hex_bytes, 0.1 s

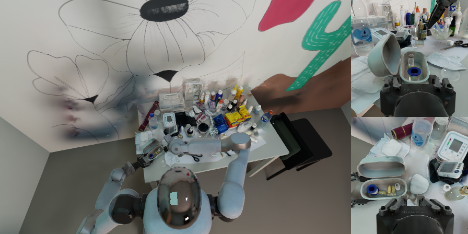R -49 1288 546, -24 89 39, 79 -5 61, 22. L -161 1386 508, 69 37 62, 67 0 -74, 61. Camera 1410, 1 85 53, 100 -1 0

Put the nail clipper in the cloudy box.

7A58477878507FA731CAD8008008008008008008E9
